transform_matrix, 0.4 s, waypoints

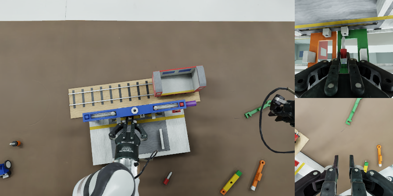R 495 -384 260, -1 0 -100, -64 -77 1, 20. L 495 69 137, 87 -2 -50, 3 100 1, 16. Camera 454 15 873, 15 -1 -99, 0 -100 1
right matrix: 0.770 -0.638 -0.007 0.495 -0.638 -0.770 -0.001 -0.384 -0.005 0.005 -1.000 0.260; gripper: 0.020
left matrix: -0.498 0.028 0.867 0.495 0.024 1.000 -0.018 0.069 -0.867 0.012 -0.499 0.137; gripper: 0.016

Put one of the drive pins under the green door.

right matrix: 0.770 -0.637 -0.007 0.494 -0.637 -0.770 -0.002 -0.383 -0.004 0.006 -1.000 0.259
left matrix: -0.501 0.026 0.865 0.492 0.025 1.000 -0.016 0.071 -0.865 0.014 -0.501 0.135; gripper: 0.000
